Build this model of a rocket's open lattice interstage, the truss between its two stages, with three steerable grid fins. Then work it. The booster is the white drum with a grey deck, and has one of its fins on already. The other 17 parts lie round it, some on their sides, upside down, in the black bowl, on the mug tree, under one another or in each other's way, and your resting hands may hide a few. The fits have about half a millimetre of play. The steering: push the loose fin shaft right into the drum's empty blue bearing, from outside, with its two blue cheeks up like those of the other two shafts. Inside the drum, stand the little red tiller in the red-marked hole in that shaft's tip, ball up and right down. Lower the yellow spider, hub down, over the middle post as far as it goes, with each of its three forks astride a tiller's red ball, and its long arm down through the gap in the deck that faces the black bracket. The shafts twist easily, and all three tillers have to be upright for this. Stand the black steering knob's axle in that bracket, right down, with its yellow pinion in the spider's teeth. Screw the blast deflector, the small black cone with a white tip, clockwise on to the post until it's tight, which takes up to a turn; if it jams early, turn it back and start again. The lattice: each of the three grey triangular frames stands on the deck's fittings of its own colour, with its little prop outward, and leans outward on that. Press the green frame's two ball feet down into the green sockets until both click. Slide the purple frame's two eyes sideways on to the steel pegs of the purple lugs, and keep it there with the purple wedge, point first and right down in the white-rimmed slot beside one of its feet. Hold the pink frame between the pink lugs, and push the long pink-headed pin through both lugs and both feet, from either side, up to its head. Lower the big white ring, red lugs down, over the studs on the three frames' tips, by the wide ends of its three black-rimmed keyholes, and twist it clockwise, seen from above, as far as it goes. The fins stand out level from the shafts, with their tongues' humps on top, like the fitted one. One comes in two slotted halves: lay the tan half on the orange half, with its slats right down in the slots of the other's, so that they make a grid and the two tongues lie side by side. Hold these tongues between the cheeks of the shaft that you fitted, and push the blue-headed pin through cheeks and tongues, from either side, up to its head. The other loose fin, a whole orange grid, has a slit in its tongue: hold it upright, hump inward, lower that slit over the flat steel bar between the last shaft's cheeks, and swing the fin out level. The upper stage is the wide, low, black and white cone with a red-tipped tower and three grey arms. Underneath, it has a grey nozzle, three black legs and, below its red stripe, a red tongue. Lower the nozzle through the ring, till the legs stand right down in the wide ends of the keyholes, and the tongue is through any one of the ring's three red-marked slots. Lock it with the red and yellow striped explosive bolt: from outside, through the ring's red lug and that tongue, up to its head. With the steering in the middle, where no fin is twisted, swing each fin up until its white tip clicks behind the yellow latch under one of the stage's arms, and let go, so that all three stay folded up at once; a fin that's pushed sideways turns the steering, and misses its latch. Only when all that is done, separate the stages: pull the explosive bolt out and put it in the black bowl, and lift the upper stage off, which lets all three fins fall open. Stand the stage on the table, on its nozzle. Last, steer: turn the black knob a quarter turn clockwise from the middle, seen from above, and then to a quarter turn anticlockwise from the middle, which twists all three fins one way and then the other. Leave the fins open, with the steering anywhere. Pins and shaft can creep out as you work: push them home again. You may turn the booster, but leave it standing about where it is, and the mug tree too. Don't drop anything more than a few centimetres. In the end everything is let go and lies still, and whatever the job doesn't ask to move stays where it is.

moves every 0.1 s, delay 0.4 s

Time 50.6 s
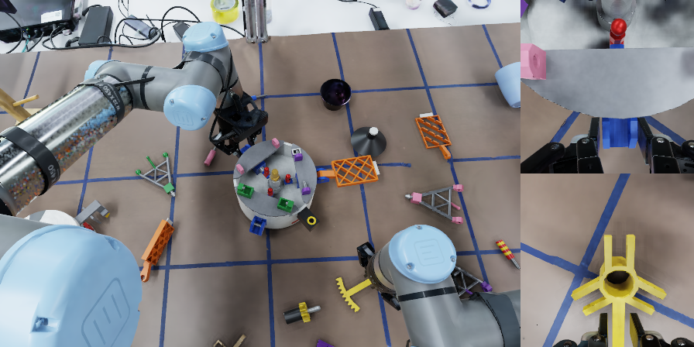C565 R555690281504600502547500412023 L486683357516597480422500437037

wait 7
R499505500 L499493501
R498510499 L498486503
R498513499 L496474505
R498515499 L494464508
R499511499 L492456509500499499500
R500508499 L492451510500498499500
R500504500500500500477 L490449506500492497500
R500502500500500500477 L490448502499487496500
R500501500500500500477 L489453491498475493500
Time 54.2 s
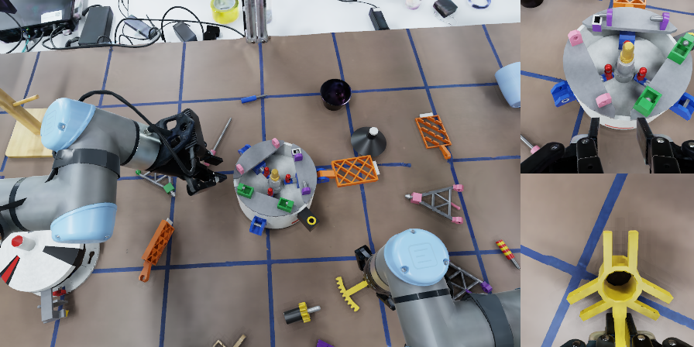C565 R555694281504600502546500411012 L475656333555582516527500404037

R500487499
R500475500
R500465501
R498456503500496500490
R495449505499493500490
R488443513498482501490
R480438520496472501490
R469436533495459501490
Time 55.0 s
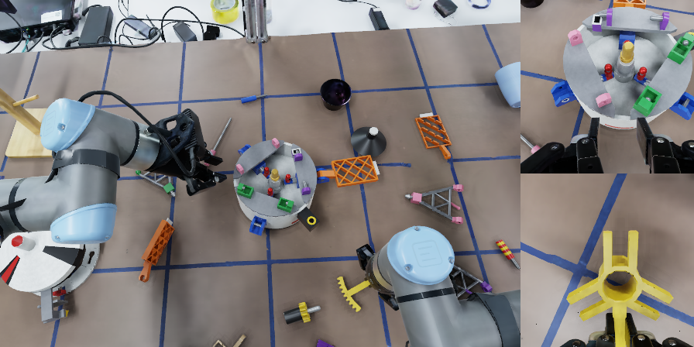C565 R555689281504600502546500411012 L475656333555582516527500404037

R460435542493449502490
R452438551492441502490
R447442556492437502490
R443447560491435502490
R441452562491434502490
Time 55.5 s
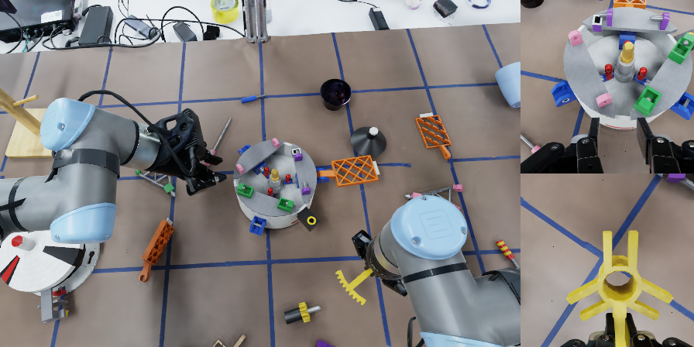C565 R550673286503600500564498423012 L475656333555582516527500404037

R440458563491433502490
R439462564491433502490
R441471562491435502490
R443478560492437502490
R451491552493447502490
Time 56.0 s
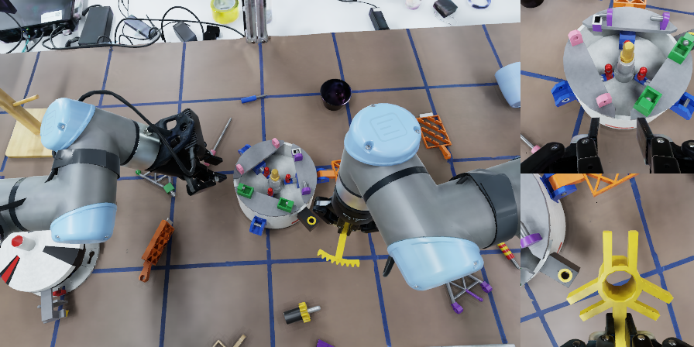C565 R534656302504600493598495479012 L475656333555582516527500404037

R458502544494456502490
R469515532496469501490
R478524523497479501490
R486530514498487500490
R492533509499493500490
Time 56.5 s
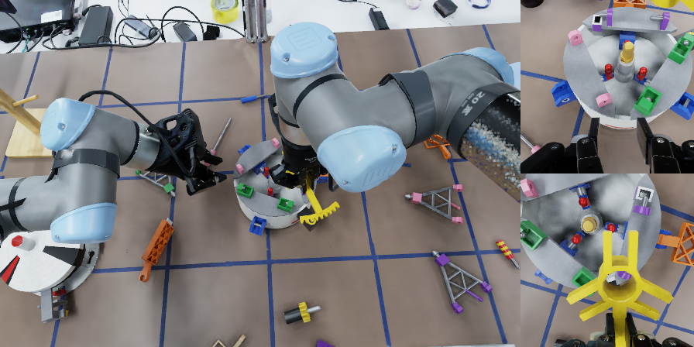C565 R518648319508599488592497539012 L475656333555582516527500404037

R495534505500496500490
R498535502
R499533501
R500530500
R500522500
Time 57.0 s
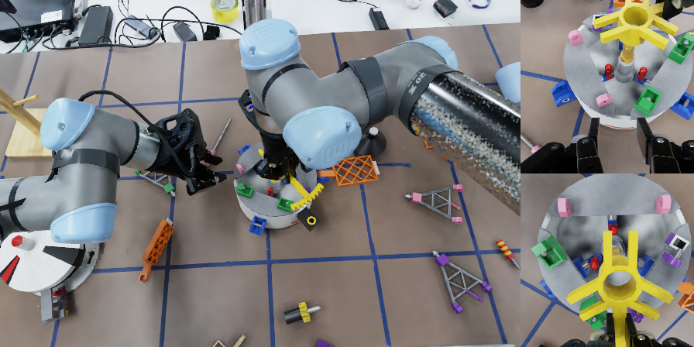C565 R510655327511599487578500562012 L475656333555582516527500404037

R500514499
R500508500
R500503500
hold
hold
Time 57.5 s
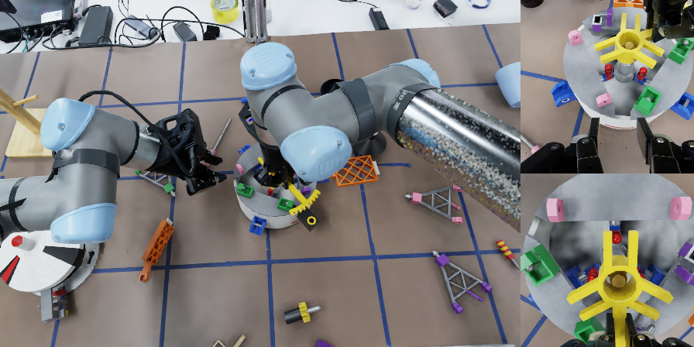C565 R510664327511599487578500563012 L475656333555582516527500404037

hold
R500503500499500500490
R500505499498500499490
R500506499
R500506500
R500506500
R500505500
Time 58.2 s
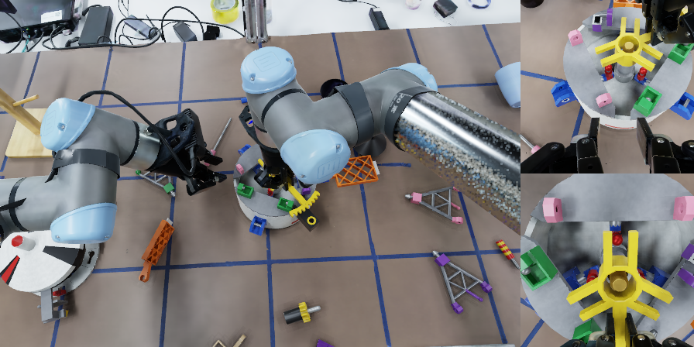C565 R510666327511599487578500563012 L475656333555582516527500404037

R500505500
R500505500
R500504500
R500504500
R500503500
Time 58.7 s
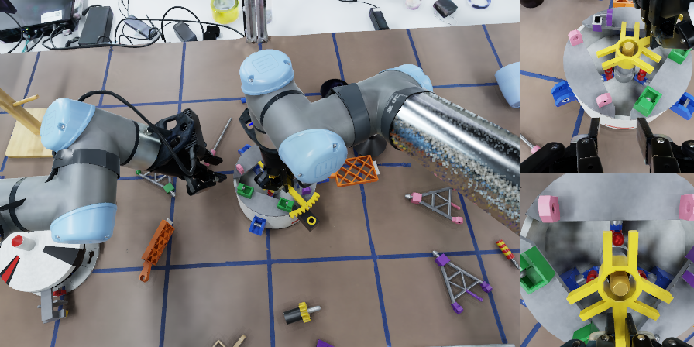C565 R510668327512598485577500563012 L475656333555582516527500404037

R500502500
hold
hold
hold
hold
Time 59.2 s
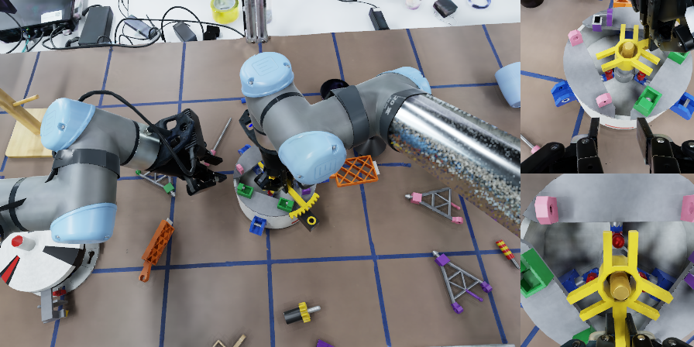C565 R510669327512598485577500563012 L475656333555582516527500404037

R500502500
R500504500
R500506500
R500508500
R500510500
R500510500499500500490
R500511500
R500511500
R501510500
R501510500
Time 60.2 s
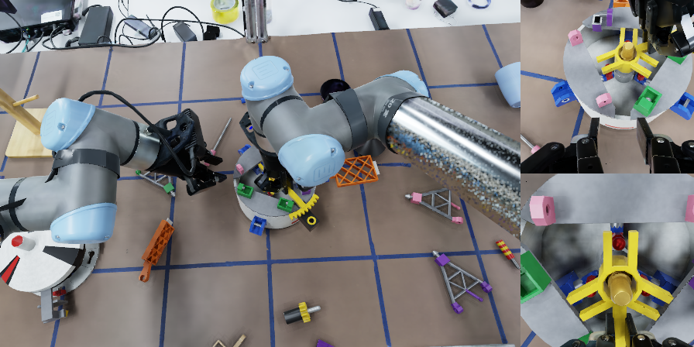C565 R510671327512598485578500563012 L475656333555582516527500404037

R501508500
R501507500
R501505500
R500503500
hold
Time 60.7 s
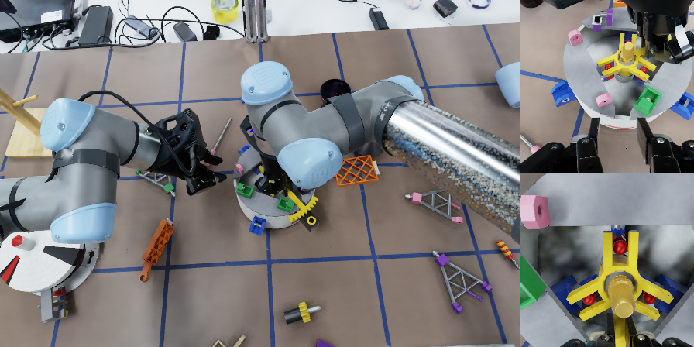C565 R510674327512598485578501563012 L475656333555582516527500404037

hold
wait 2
R500501500500500500514
R500500500500500500506
R500500500500500500506
R500500500500500500506
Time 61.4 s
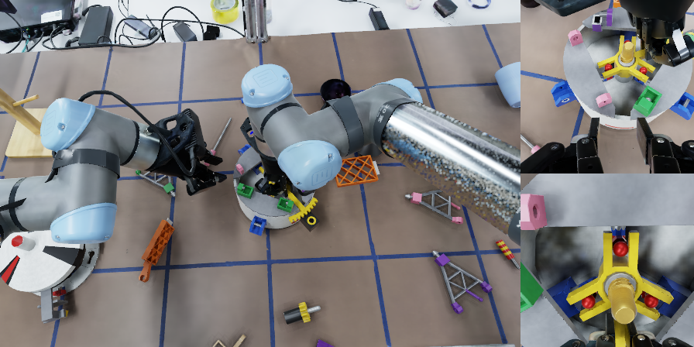C565 R510675327512598485578501563012 L475656333555582516527500404037

hold
hold
hold
hold
hold
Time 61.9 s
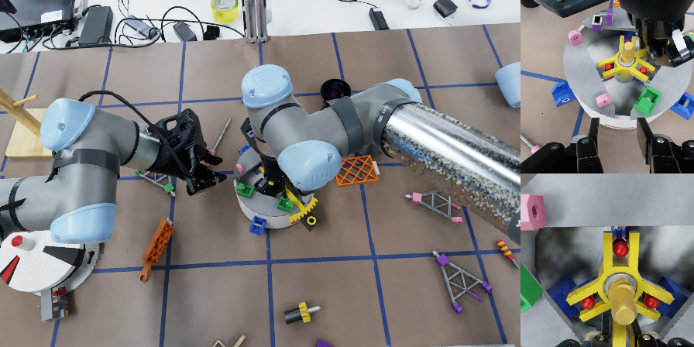C565 R510675327512598485578501563018 L475656333555582516527500404037

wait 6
R499493501 L502500493
R498485503 L505501486
R497473505 L512504466
R496463506 L518506448
R495456507 L524509428
R494451508 L529511414
R499449511500497501500 L532513404
R503448515501495501500 L534514399
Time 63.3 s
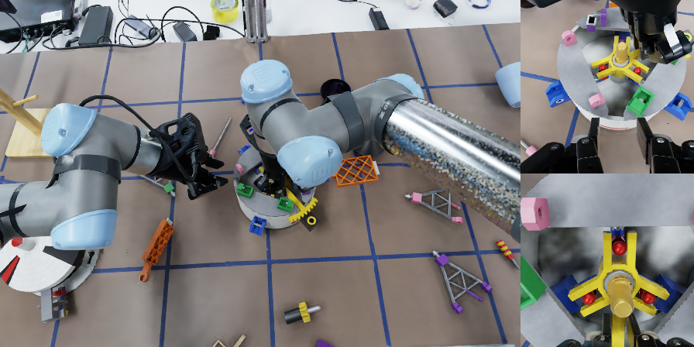C565 R510672328512598484578501563017 L477657329555582516527500404037

R518453523501488503506 L535517397
R532458531502483504506 L536519397
R553469542503477505511 L537523399
R569478550504472506511 L538527401
R582490556505469507511 L537533412
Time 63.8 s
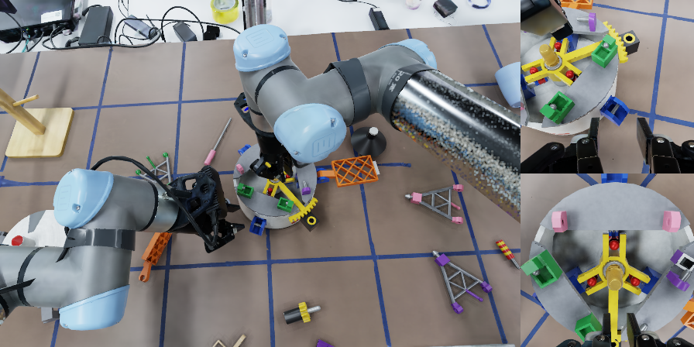C565 R509658331512598485576501565017 L486660304555582516527500404037

R590499559505467507510 L536538422
R594509559505466507506 L533542441
R595515559505466507506 L529545457
R593524556505467507500 L525545474
R590531554505468507500 L522545486
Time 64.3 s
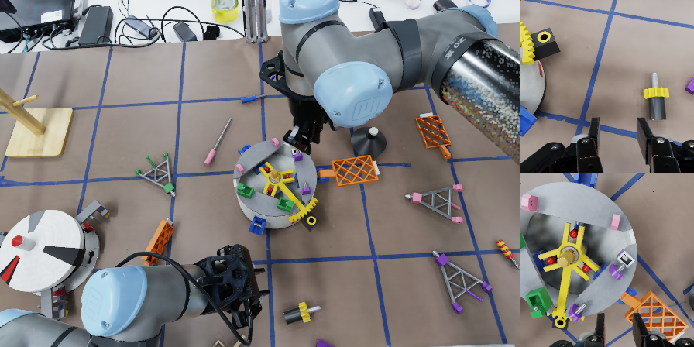C565 R524649344509599490558503581028 L498667275555582516527500404037

R577541546504473506500 L518541494
R566547539503478505500 L515537498
R548551528502485503500 L510527499
R533553519501490502500 L506518500
R520553511500494501500 L504510500
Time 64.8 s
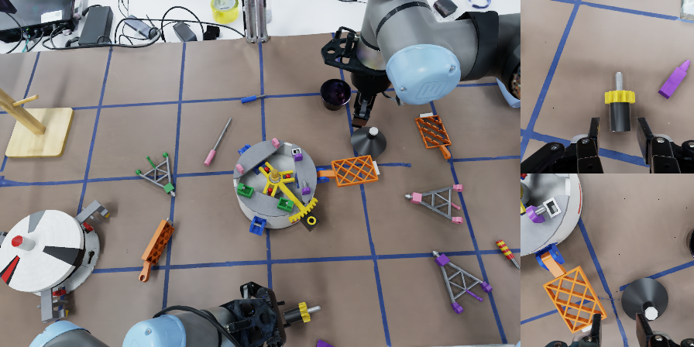C565 R549652360504600497530502595034 L507678263555582516527500404037

R511553506 L502505500
R506548503 L501502500
R503543501
R502531500
R501521500
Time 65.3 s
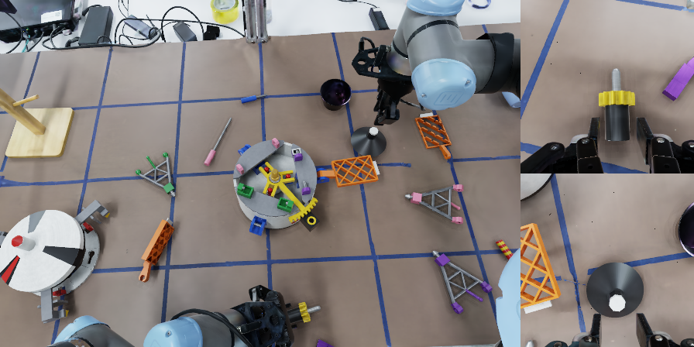C565 R565668371500600500511500599034 L510687263555582516527500404037

R500512499
R500507499
R500505499
R500504499
R500503500
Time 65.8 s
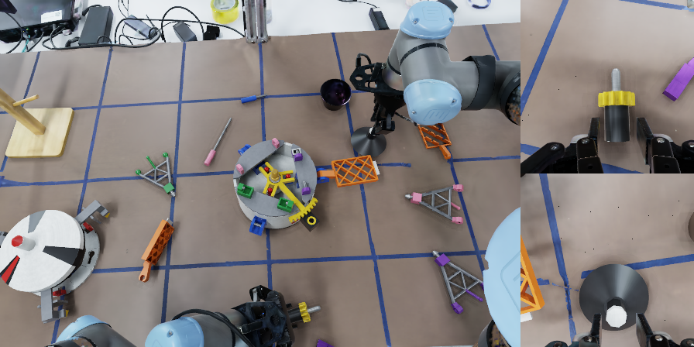C565 R566678371500600500510500599034 L511688263555582516527500404037

hold
hold
hold
hold
hold
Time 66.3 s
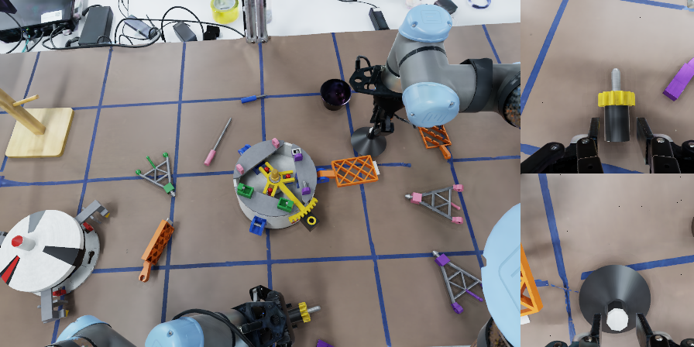C565 R566680371500600500510500599034 L511688262555582516527500404037

hold
L501506501
L502512501
L505518501
L507523502
L508523501
L508521501
L506515501
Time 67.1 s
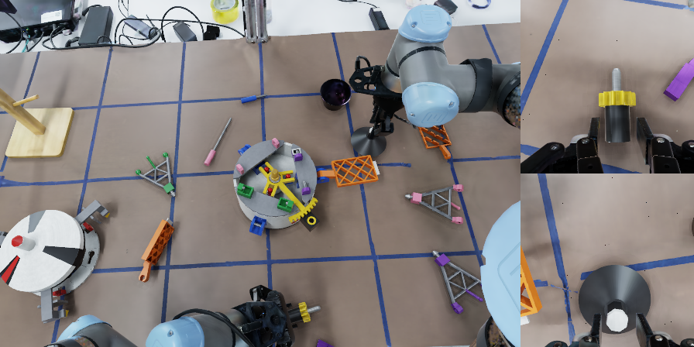C565 R566680371500600500510500599034 L511689263555582516527500404037

L504510501
L502505500500501500463
L501503500500501500463
L500502500500501500463
hold
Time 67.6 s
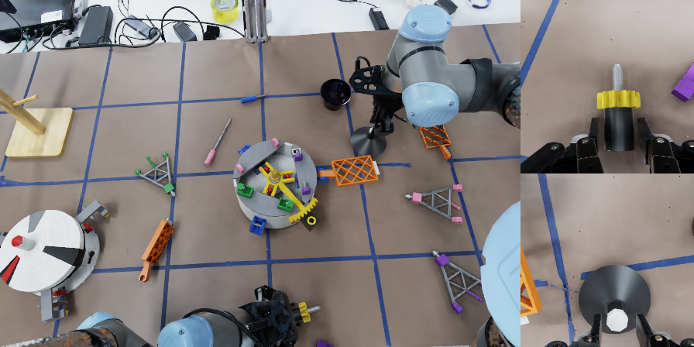C565 R566680371500600500510500599034 L513694263555582516527500404037

L500501500499500500474
L500501500499500500474
L499501500499500500474
L499501499
hold
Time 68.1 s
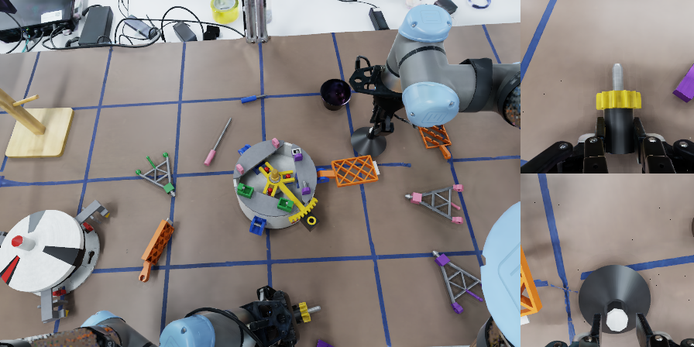C565 R566680371500600500510500599034 L513695263555582515526500404027

hold
hold
hold
hold
hold
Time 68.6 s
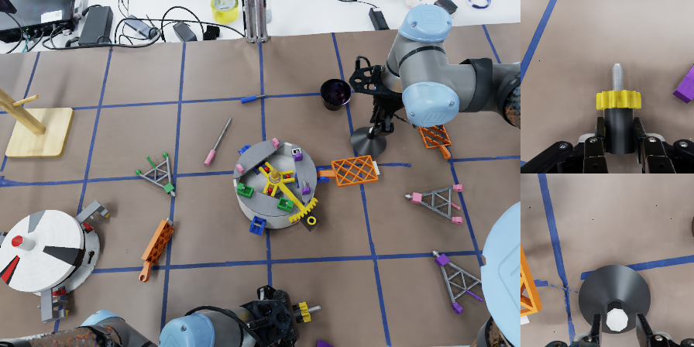C565 R566680371500600500510500599034 L513695263556582515526500403027

hold
L499493499
L499486499
L499474500
L500463501
L501453504505503503490
L501446507509507507490
L503442515518516515490
L505439522525524522490
L506441530532532528490
L507442536537537532490
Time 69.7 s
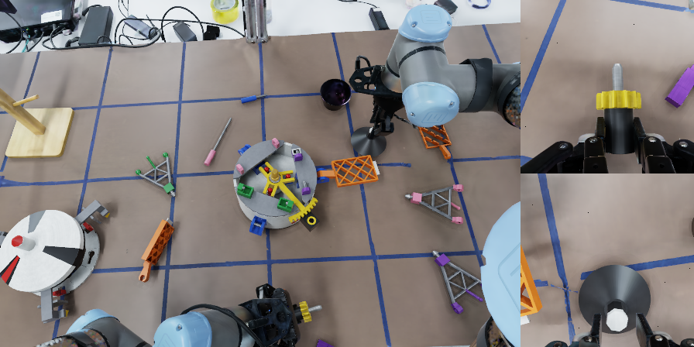C565 R566680371500600500510500599034 L513689263555582514526499403027

L508447540540540535490
L510450543541541537490
L511454545542542538490
L511458547542542538490
L512461548543542538490
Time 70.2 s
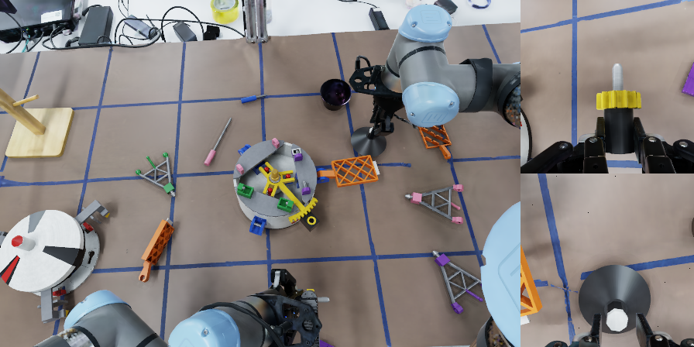C565 R566680371500600500510500599034 L514672271540588525497529404027

L512463549543542538490
L513466549543542538490
L513468549543542538490
L513472548543542538490
L513476548543542538490
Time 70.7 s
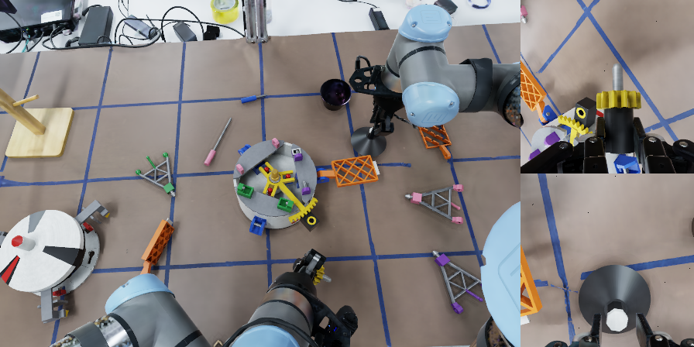C565 R566680371500600500510500599035 L517659285521584550443552437027

L513484546541540537490
L512491544540538536490
L509504537533531529490
L507514531527524523490
L504524521518516515490
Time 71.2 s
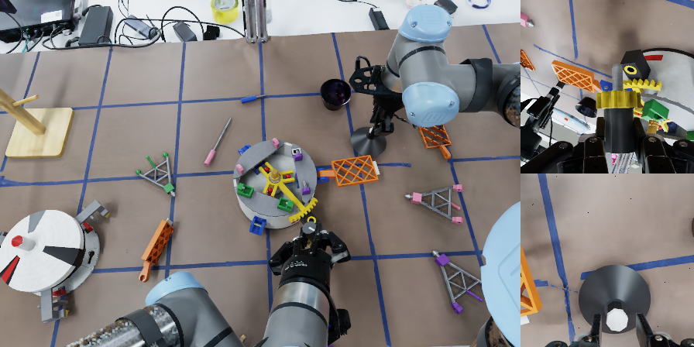C565 R566680371500600500510500599035 L520650299519566573409540487027

L503530514511510510490
L501531508506505505490
L500530504503503503490
L500522502
L500515500
